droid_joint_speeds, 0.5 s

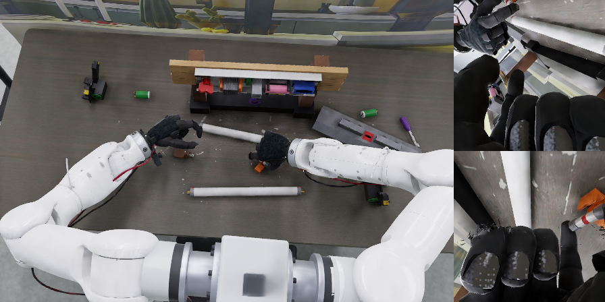R joints -13 -50 -37 -93 -46 1 -15, 381 -51 32, -21 12 -97, -56 -83 2, 36, tips -3 -132 205, 1 -175 197, 2 -128 109, 15 -127 98, 24 -125 89. L joints 70 -30 -30 -85 1 -39 12, 391 149 136, -31 -94 -16, 95 -29 -14, 17, tips -9 147 188, -3 164 183, -18 123 105, -6 123 92, 0 126 80. Camera -41 48 1253, 34 1 -94, 7 -100 1

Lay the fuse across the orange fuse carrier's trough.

[-0.02, -0.02, -0.01, 0.03, 0.00, 0.01, -0.02, 1.00, 0.000, 0.000, 0.000, 0.000, 0.000, 0.000, 0.000, 0.000, 0.000, 0.000, 0.000, 0.000, 0.000, 0.000, 0.000, 0.00, 0.00, 0.00, 0.00, 0.00, 0.00, 0.00, 0.79, 0.000, 0.000, 0.000, 0.000, 0.000, 0.000, 0.000, 0.000, 0.000, 0.000, 0.000, 0.000, 0.000, 0.000, 0.000]
